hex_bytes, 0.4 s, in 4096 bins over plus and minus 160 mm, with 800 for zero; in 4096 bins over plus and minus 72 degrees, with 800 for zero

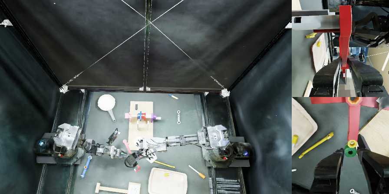R 26 1122 184, 0 100 -3, -63 2 78, 21. L -57 1129 164, 100 0 -9, 0 -100 2, 8. Camera 1249, 2 90 43, 100 -2 0

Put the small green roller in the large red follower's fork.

8427F37F67FD7FC800FFF800800800800800800FFF
